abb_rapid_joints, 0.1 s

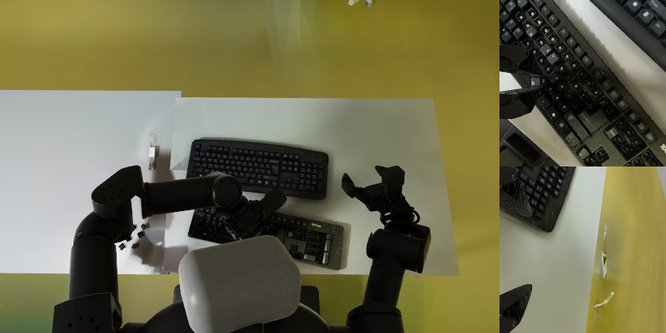R joints 7 -8 -19 -115 11 46 43, 479 -343 121, 77 21 -59, 25 -97 -2, 92. L joints -66 17 -97 -88 125 60 59, 285 -2 46, -1 -1 -100, -78 -62 1, 15. Camera 69 -24 1301, 33 1 -94, 1 -100 -1
T_ROB_R: MoveAbsJ [7.5,-7.7,-19.5,-115.4,10.7,46.1,42.7], vmax, fine, tool0;
T_ROB_R: g_MoveTo 92.4;
T_ROB_L: MoveAbsJ [-65.7,17.3,-96.8,-88.2,125.4,60.0,59.2], vmax, fine, tool0;
T_ROB_L: g_MoveTo 14.6;

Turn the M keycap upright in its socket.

T_ROB_L: MoveAbsJ [-71.5,11.7,-100.1,-91.2,97.1,75.7,30.2], vmax, fine, tool0;
T_ROB_L: g_MoveTo 0.0;
